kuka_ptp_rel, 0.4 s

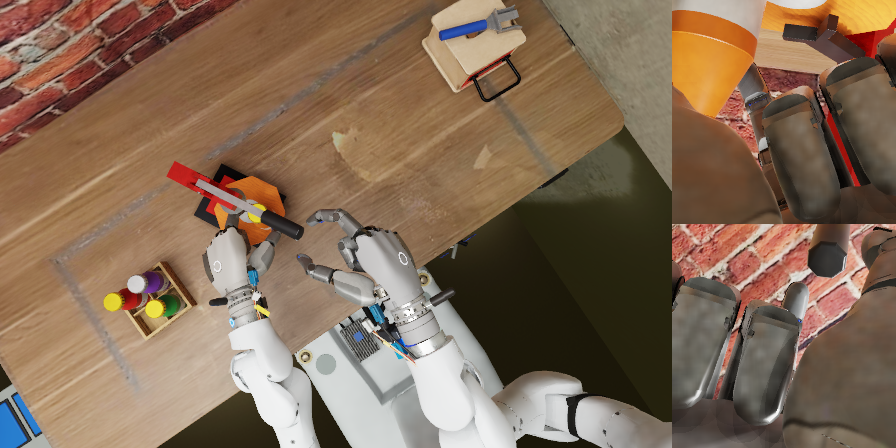R joints -60 -3 -52 -147 -63 -73 -1, 486 7 340, 65 61 -46, -66 75 6, 41, tips -69 -136 233, -65 -187 234, -33 -144 134, -12 -146 130, 7 -153 122. L joints 59 12 16 -115 54 22 -23, 585 62 124, 27 -58 -77, 91 42 0, 40, tips -58 139 219, -58 191 221, -24 149 122, -4 151 119, 16 156 110. Camera 450 -7 979, 6 -5 -100, -55 -83 1

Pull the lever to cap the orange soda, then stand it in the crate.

R: PTP_REL {A1 -0.99, A2 5.08, A3 4.18, A4 5.68, A5 -0.32, A6 6.21, A7 1.38}
R: GRIP(42.8)
L: PTP_REL {A1 -3.27, A2 0.36, A3 -1.29, A4 3.54, A5 -1.75, A6 -1.43, A7 -0.43}
L: GRIP(27.4)
